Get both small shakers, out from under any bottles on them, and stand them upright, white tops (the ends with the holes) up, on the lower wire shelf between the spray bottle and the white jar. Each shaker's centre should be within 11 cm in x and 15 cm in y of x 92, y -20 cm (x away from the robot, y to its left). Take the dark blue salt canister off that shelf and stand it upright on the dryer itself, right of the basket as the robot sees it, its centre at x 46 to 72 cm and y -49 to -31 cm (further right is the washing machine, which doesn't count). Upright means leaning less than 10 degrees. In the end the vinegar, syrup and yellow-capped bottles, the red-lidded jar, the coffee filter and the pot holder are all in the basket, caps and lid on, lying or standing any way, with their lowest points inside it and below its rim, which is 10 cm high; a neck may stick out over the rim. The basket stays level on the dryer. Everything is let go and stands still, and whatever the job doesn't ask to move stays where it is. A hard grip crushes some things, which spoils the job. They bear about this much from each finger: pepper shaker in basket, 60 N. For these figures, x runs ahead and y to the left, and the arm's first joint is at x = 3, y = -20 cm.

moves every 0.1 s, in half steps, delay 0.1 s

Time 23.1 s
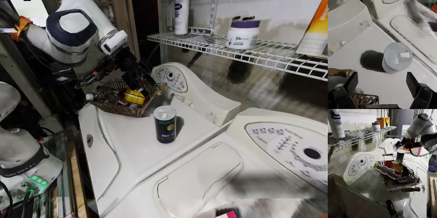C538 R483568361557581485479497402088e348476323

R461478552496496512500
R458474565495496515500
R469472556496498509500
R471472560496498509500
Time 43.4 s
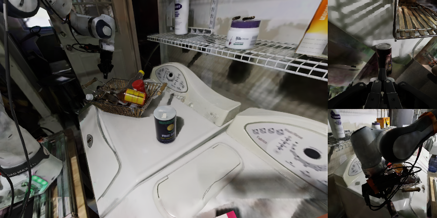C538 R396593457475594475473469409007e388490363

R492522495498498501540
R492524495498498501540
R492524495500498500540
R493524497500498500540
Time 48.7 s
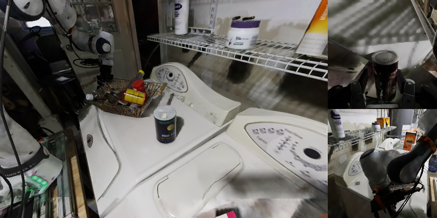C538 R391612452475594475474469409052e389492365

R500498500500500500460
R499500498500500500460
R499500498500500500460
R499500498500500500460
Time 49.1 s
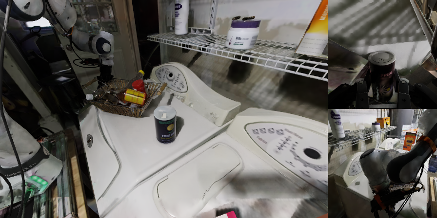C538 R391612452475593475474468409042e389492365

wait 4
R500482504
R502466511
R504434521
R504408530
R504384537
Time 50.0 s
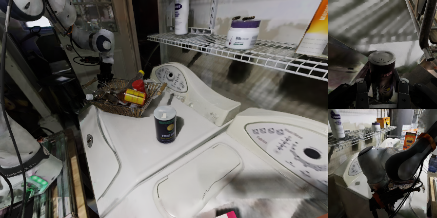C538 R392608453475593474474468409042e388491365

R503370540
R500374538
R498384536
R495406531
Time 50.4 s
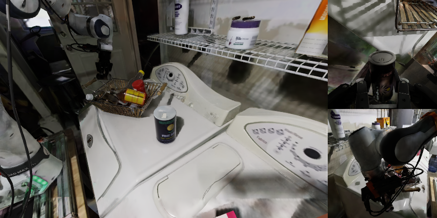C538 R394591458477594474474468409042e387490364

R494422529
R492450521501502506490
R490474515501502506490
R490490511501502506490
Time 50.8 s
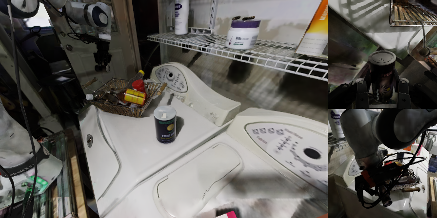C538 R395580461477594474474469409042e386490364

R489498509501502506490
R489500509501502506490
R490500511501502506490
R492498510
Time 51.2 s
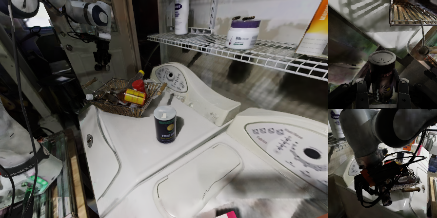C538 R394579462476594474474468409042e386490364

R495498508
R498498504
hold
hold
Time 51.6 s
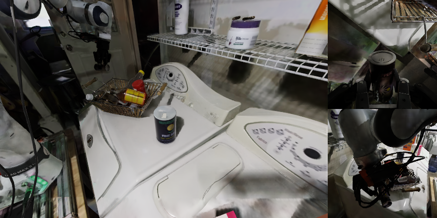C538 R393579463474593475474468409042e386491365

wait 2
R519490493500498496490
R537478487500496488490
R570458476501494478490
R598440464502490468490
R617424454502486461490
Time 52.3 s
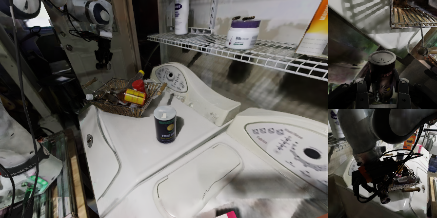C538 R398576462478594475472469409042e386490364

R627412447503482458490
R632410443502482457490
R633412442499482456490
R619424446499482461490
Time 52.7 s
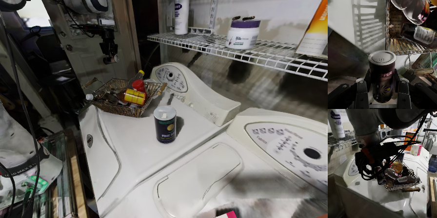C538 R417565457498597476472476407042e384487359

R605436453500484465490
R595446456499484468490
R568464466499488475490
R568466466500486477490
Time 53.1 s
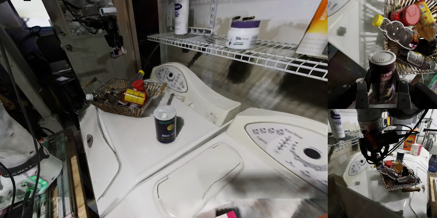C538 R432554451514596476473480406042e382484355

R575466466501486474490
R588460463501484471490
R570468469502486476490
R570468469501486474490
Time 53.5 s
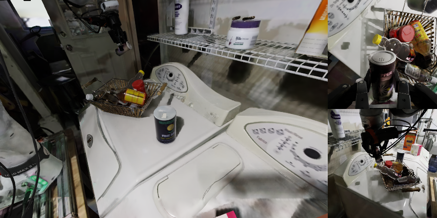C538 R441549447524594476473483405042e381483353

R575466469501484471490
R585462467500482469490
R568470470502484476490
R570468469501484474490
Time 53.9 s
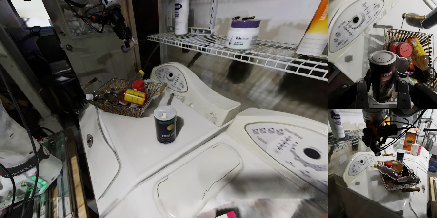C538 R452543444535591477474486404042e380481350

R575466469500482472490
R582462466500482469490
R565472472499484475490
R567470468499484475490
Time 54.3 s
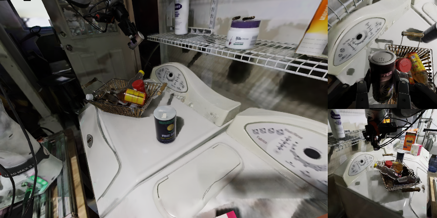C538 R462538441545587479476489404042e379480347

R573468470498482473490
R581464467497480469490
R563472473499482475490
R564474471498482473490
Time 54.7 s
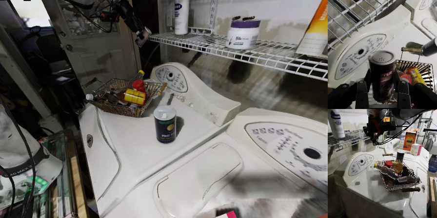C538 R473533437555581481478492403042e378479345

R568472470497482472490
R579468468497480469490
R559476474497482476490
R559476474496482474490
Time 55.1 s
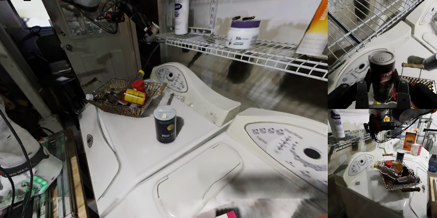C538 R485529433565574483480495402042e378479342

R563474473495482473490
R574472472496480470490
R556480477497482476490
R556482477497484476490
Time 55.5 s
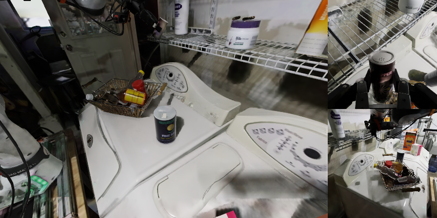C538 R496525429573566486484497401042e379478340

R559482478497482472490
R570478476497482469490
R551488481497484476490
R554490481497484476490
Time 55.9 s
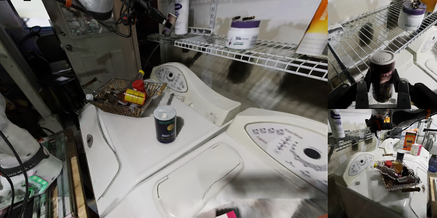C538 R507521425581557488487498401042e380478339

R558488484498482473490
R570486484498480471490
R552496489498482478490
R556498492496482479490
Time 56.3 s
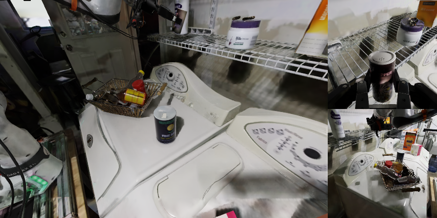C538 R518517420588546491490500401042e381478338

R560496494497482476490
R571492494498480473490
R556498499498482480490
R564500501498482480490
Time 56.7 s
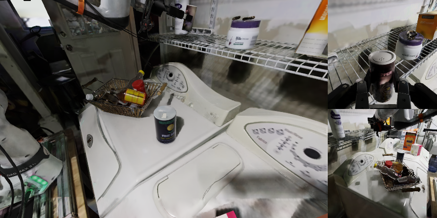C538 R528514415593535494493501400042e384479338

R569498502495482477490
R581498502496480474490
R561506508497482483490
R559530513497484488490
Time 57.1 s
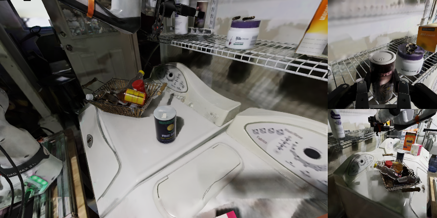C538 R538512411597523497496502400042e389481339

R555544521498484492490
R552552524496484493490
R538546524496484498490
R529548525496486500490
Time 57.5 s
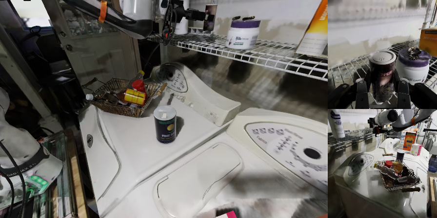C538 R547515410598518498498502400042e395484341

R520544525496486500490
R516544526496486500490
R513544522495486503490
R511542519495486503490
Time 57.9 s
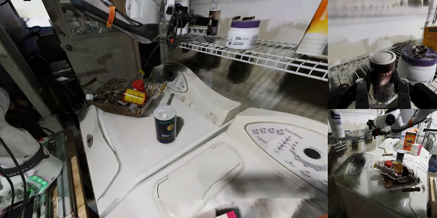C538 R551519411599517499498502400042e399486343

R507536519495486503490
R501534518495488503490
R500536519495488503490
R497538518495488503490
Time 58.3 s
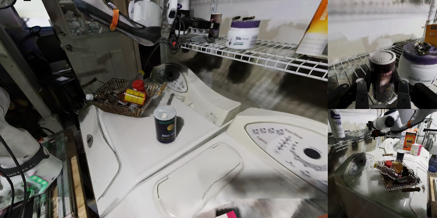C538 R553522411599517499499502400042e401487344

R497540518497488502490
R496536516497488502490
R493530516495488503490
R493524516495488503490
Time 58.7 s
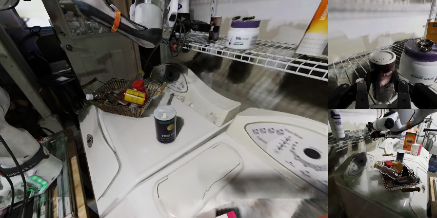C538 R553524411599516499499502400042e401488345

R492522514495488503490
R492522514495488503490
R492522514495488503490
R493522511496490505490
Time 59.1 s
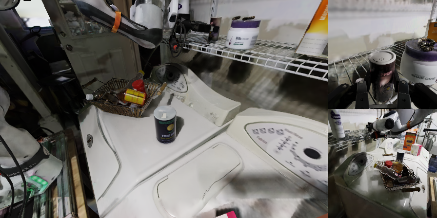C538 R553525412599516501501501400042e401488345

R494516506498494504490
R493510504
R495504503
R494502501
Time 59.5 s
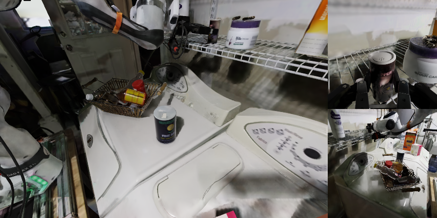C538 R553527413598518504504500400042e402488345

R496500500
R496500500
R496500500500500500540
R496500498500500500540
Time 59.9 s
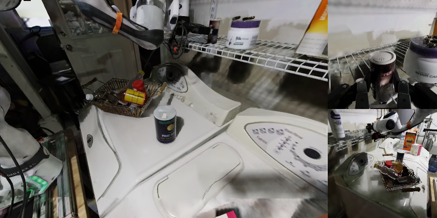C538 R553527413598518504504500400042e402488345

R496500498500500500540
R498500497500500500537
R500498496500502500528
R500496496500502500519
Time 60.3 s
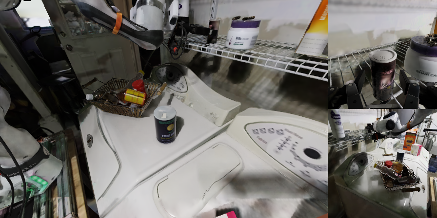C538 R552527414598518504505500400071e402488345

R500496496500502500510
R500496496
R500498496
hold
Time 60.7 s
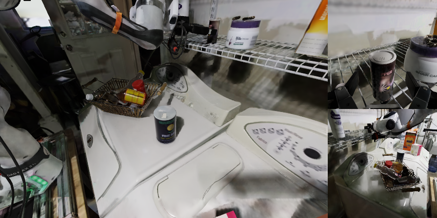C538 R552527414598518504504500400086e402488344

hold
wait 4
R480496498
R461490498
R432484497
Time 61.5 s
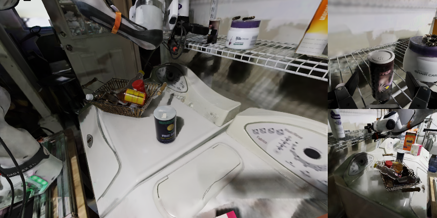C538 R552527413598518504504500400086e401487344

R409480497499500503500
R404482495
R397496488500502516500
R397512481499502526500
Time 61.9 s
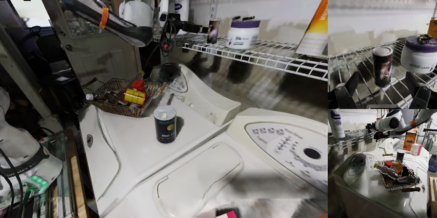C538 R541525413598520504504501400086e394483341

R409516481499502529500
R413528480497502534500
R418538480499500540500
R418544480500500547500
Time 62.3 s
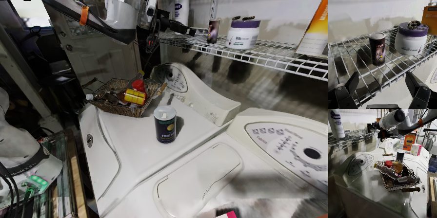C538 R529528409593536501501501400086e385479336

R416546481501500548500
R415544484501498548500
R416542481501500548500
R413542480501500548500
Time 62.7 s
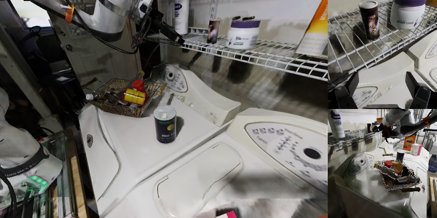C538 R517536406581559500499502400086e378477332

R412542478501500548500
R438526486501500532500
R439524484503500531500
R433528482504500533500
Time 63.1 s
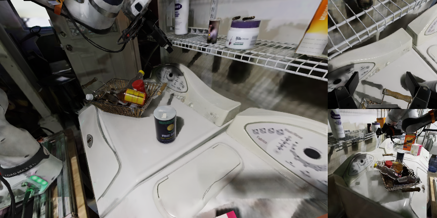C538 R505543403565576500497503400086e373476329

R445522487503500528500
R440520485504500530500
R433522482506500534500
R440518485506500529500
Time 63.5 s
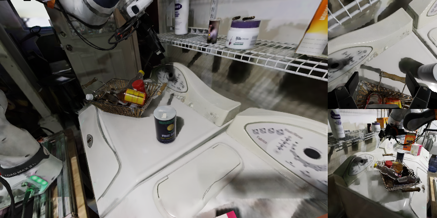C538 R495549400550586501496504400086e370475326

R434518484509498530500
R429522483510498532500
R431520483509500530500
R429520483509500530500
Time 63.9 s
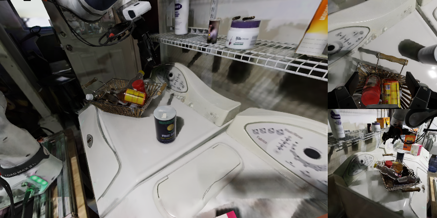C538 R484554397534594505496506400086e367475323

R424520483510500529500
R424520483512498528500
R421520482513498529500
R418520480513500529500
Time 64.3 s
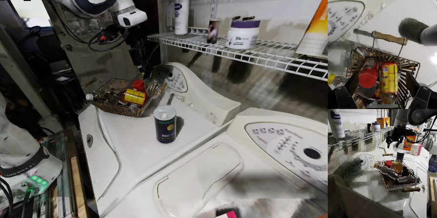C538 R472560394518598509495510401086e364475320

R416520481515500528500
R443510488511500519500
R442510486511500519500
R438512486512500523500
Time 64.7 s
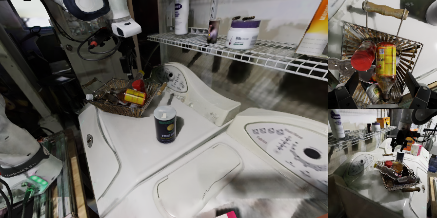C538 R460565391503599514494515401086e361475315

R431514486513500525500
R453506489510502517500
R462508491508502514500
R466508495510502513500
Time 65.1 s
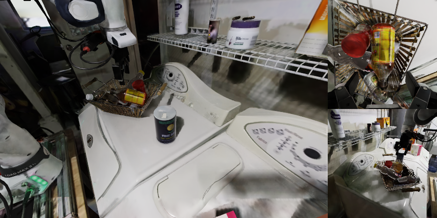C538 R450569389491598519493518402086e359476312

R470510497507502512500
R475508497507502512500
R485502498507502508500
R494500501506502506500
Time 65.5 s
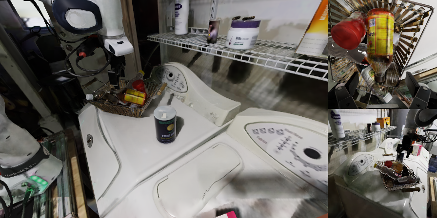C538 R444573388484596522492521402086e358476310

R499500503505502504500
R502502503
R505502504
R506504506504504502500
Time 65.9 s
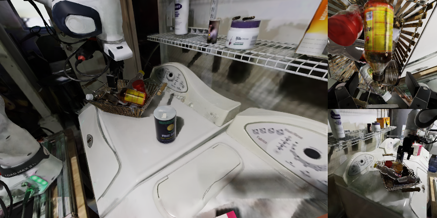C538 R441575387481596523492522403086e358476310

R509502506
R513498506
R519494507
R520492509
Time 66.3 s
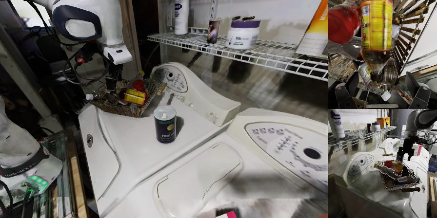C538 R439577387479595523492522403086e358476310

R521490508
R521490508
R521490508
R521490508
R517490508
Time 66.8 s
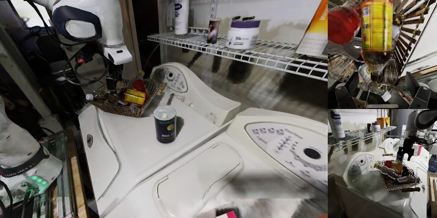C538 R440576387480595524491523403086e358476309

R513494506
R508498505
R504502502
R503504501
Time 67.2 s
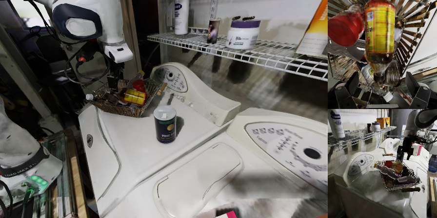C538 R442575388481595526491524403086e358476309

R502504499
hold
hold
hold
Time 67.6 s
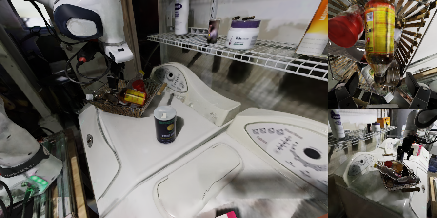C538 R442576388481595525490524403086e359476309

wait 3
R498516501501500502500
R498532504
R502552508
R505564511
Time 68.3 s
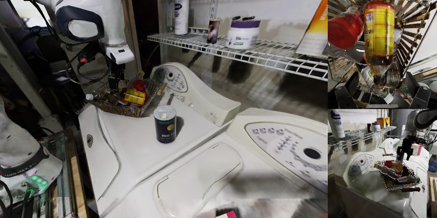C538 R443577389481595525489523403086e360476311

R504564514
R501546509
R501538509504496502500
R500532507504496502500
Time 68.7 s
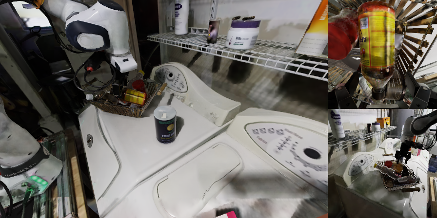C538 R444585390481595524488522403086e364475315

R500528507505496501500
R501526506505496501500
R500524504505496501500
R499522505
